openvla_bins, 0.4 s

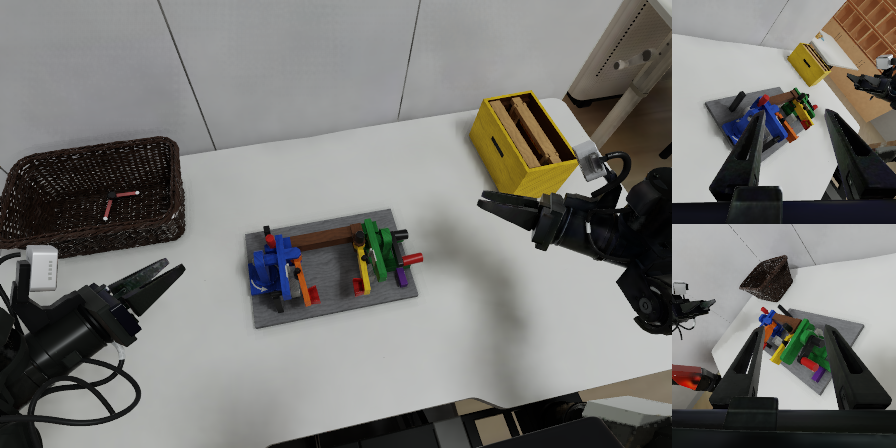R 205 -32 548, -88 -33 35, 44 -27 86, 49. L -201 54 486, 65 -56 52, 66 7 -75, 50. Camera 671, 0 -51 -86

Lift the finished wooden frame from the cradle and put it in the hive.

done
